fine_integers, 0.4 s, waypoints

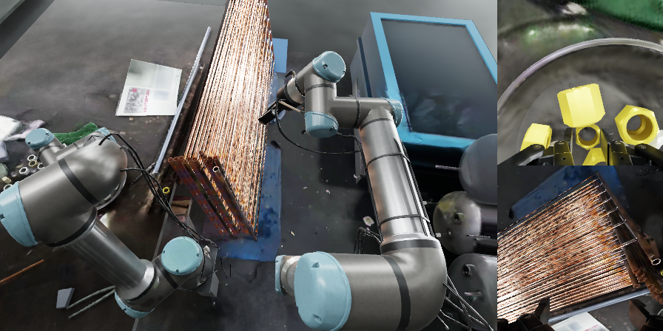R 457 31 361, 26 43 -87, -86 50 -1, 87. L 276 759 24, 0 0 -100, 59 -80 0, 35. Camera -164 45 1037, 51 4 -86, 11 -99 2
45714,3099,36053,-13300,23076,3498,8734,27631,75924,2410,-29832,-9823,30,3483

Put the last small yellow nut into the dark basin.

45714,3097,36066,-13305,23066,3498,8740,27825,70742,9282,-28443,-13724,99,4834
